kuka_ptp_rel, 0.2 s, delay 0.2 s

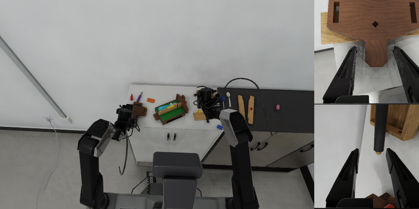R joints 17 135 -91 -14 -13 90, 580 -185 62, 85 6 -53, -52 -13 -85, 38. L joints -18 115 -44 -34 5 -2, 433 211 27, 75 -15 -65, -21 -98 -2, 49. Camera -84 50 927, 56 2 -83, 3 -100 0

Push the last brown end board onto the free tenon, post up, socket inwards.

R: GRIP(39.0)
L: PTP_REL {A1 -0.09, A2 0.04, A3 0.20, A4 -0.50, A5 0.21, A6 -0.17}
L: GRIP(6.7)
